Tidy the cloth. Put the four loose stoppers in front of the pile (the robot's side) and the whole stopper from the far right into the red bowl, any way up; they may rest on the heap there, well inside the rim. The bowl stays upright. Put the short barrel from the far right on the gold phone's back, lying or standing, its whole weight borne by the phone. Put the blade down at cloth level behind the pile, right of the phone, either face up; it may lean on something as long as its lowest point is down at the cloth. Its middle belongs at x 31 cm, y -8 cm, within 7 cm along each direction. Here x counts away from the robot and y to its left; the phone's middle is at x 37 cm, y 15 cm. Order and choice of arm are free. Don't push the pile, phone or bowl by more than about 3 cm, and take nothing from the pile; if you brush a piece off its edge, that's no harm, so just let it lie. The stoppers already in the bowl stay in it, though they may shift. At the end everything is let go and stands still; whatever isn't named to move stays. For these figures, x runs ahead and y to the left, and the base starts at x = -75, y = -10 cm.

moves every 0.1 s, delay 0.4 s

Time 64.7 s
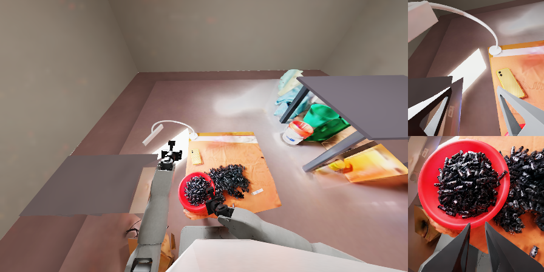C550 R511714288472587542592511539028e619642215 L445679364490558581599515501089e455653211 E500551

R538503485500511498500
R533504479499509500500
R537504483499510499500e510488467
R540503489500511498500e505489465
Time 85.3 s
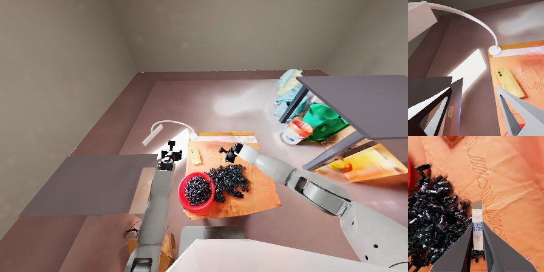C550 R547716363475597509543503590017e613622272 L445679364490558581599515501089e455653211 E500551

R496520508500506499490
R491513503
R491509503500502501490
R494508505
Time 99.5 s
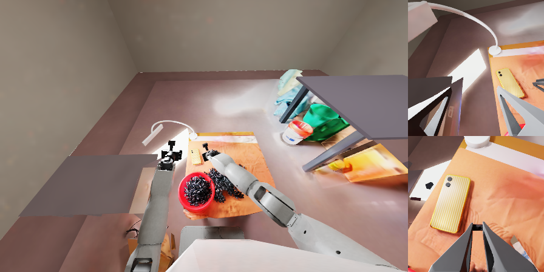C550 R503721377472583548590504544018e572638265 L445679364490558581599515501089e455653211 E500551

R483506504501497500490
R486508505
R488502503501499501490
R488502503
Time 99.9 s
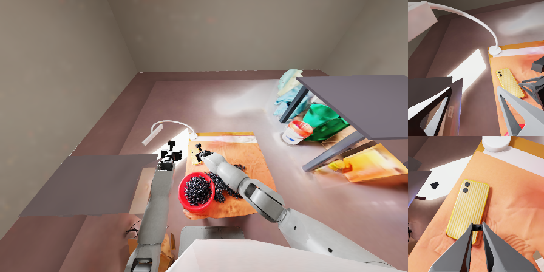C550 R490722376469582547587505549018e563635268 L445679364490558581599515501089e455653211 E500551

R491504503501498501490
R494505503
R495503504
R495502504
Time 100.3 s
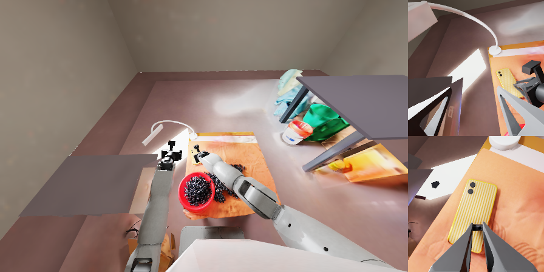C550 R486726377468582547586504550018e557633270 L445679364490558581599515501089e455653211 E500551

R494501503
R494501503
R495500503
R497501502
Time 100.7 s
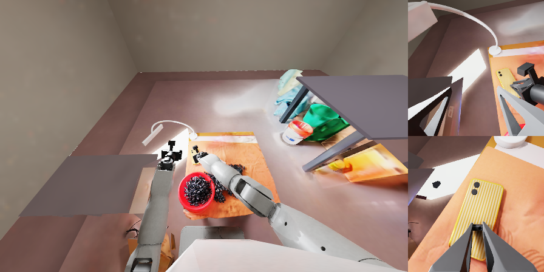C550 R484729377468582547586505551018e552631271 L445679364490558581599515501089e455653211 E500551

R498501501501499500514
R500501500500499500511
R500500500500500500509
hold
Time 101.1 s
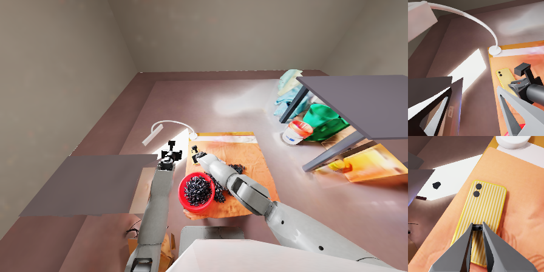C550 R482730378467582547586505551018e549630272 L445679364490558581599515501089e455653211 E500551

Re503498504
R500498502e503498504
R502499502
R502499502
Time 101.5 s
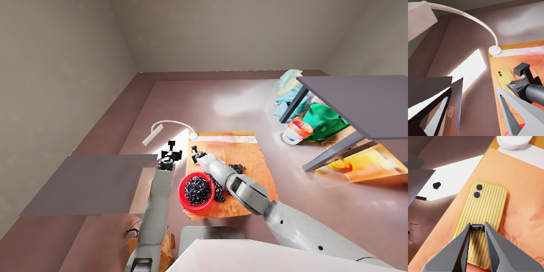C550 R482730378467581548585504552027e548629272 L445679364490558581599515501089e455653211 E500551

hold
hold
hold
hold
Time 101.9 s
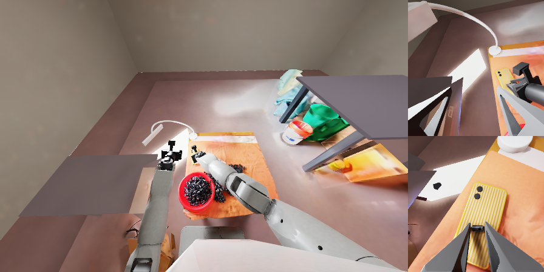C550 R481729378467581548585504552027e548629273 L445679364490558581599515501089e455653211 E500551

R502487498
R503473496
R507467493501499501540
R513471489500500500540
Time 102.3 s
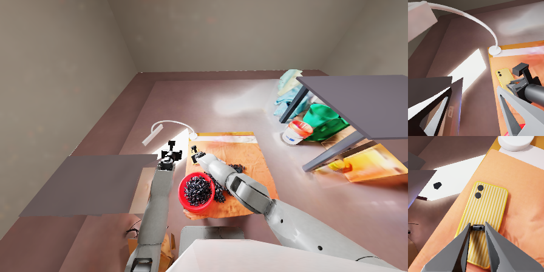C550 R481730378467581548585504552027e548629273 L445679364490558581599515501089e455653211 E500551

R517474483499500500540
R517475480499500500530
R518477479500500500518
R519478478500500500506
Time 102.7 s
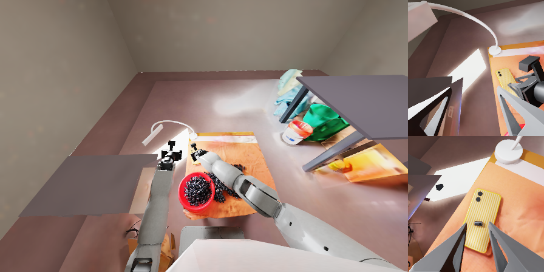C550 R482718377467581548585503553051e560633270 L445679364490558581599515501089e455653211 E500551

R520479477
R520479477
R513489486
R505498494e511499499
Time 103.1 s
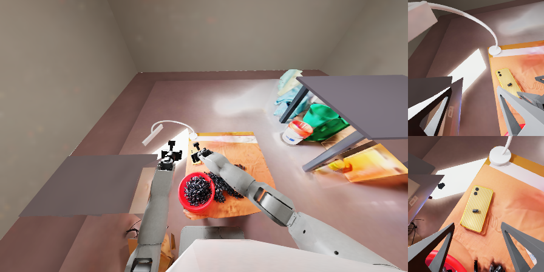C550 R488707370467581548585503553089e574638264 L445679364490558581599515501089e455653211 E500551

R501502498e504498503
hold
R499497503
R500497503
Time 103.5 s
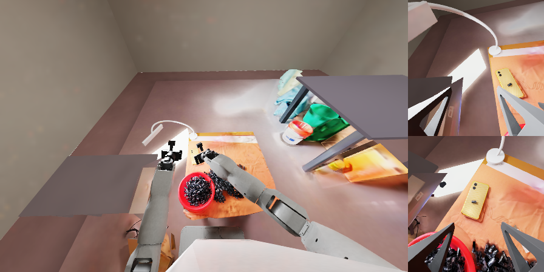C550 R494701363467581548585504552089e584641258 L445679364490558581599515501089e455653211 E500551

R499497502
hold
hold
hold
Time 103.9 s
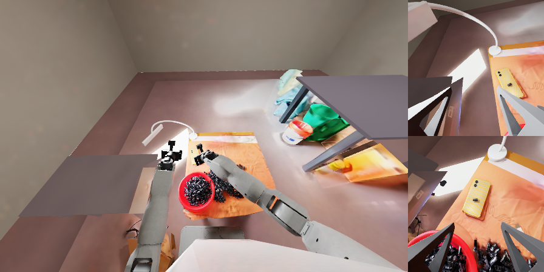C550 R494702362467582547585504553089e585641258 L445679364490558581599515501089e455653211 E500551

hold
hold
hold
hold
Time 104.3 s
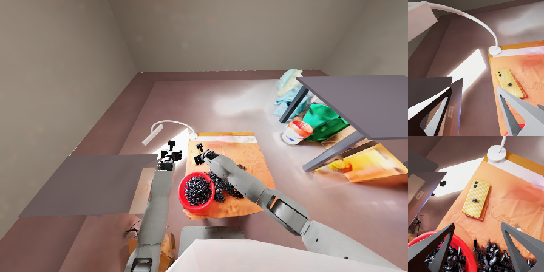C550 R494701362467582547585504553089e585641258 L445679364490558581599515501089e455653211 E500551

hold
hold
hold
hold
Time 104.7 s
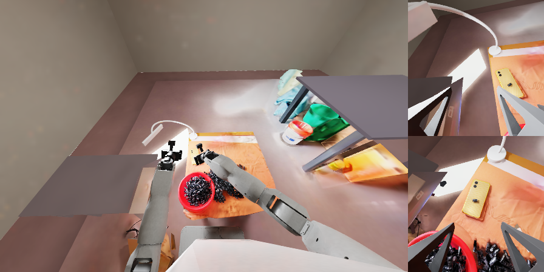C550 R494701362467582547585504553089e585641258 L445679364490558581599515501089e455653211 E500551

hold
hold
hold
hold
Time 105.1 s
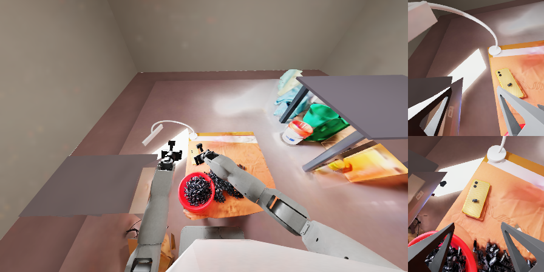C550 R494701362467582547585504553089e585641258 L445679364490558581599515501089e455653211 E500551

done
